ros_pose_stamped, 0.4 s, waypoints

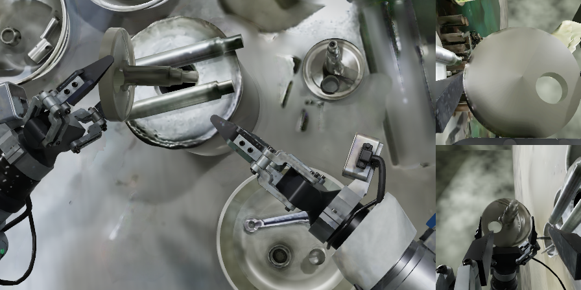R 370 -87 331, 63 77 -4, 2 -6 -100, 58. L 430 21 341, 68 -73 -6, -1 -10 100, 98. Camera 300 -194 880, 9 21 -97, 2 -98 -21
right_pose: {position: {x: 0.3702, y: -0.0872, z: 0.3312}, orientation: {x: -0.684, y: 0.223, z: -0.251, w: 0.647}}
right_gripper: {position: 0.0584}
left_pose: {position: {x: 0.4304, y: 0.0206, z: 0.3410}, orientation: {x: 0.688, y: 0.240, z: 0.272, w: 0.628}}
left_gripper: {position: 0.0982}

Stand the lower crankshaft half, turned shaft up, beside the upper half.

right_pose: {position: {x: 0.3802, y: -0.0578, z: 0.3391}, orientation: {x: -0.666, y: 0.241, z: -0.238, w: 0.665}}
right_gripper: {position: 0.0598}
left_pose: {position: {x: 0.4256, y: 0.0181, z: 0.3386}, orientation: {x: 0.654, y: 0.271, z: 0.270, w: 0.653}}
left_gripper: {position: 0.0573}
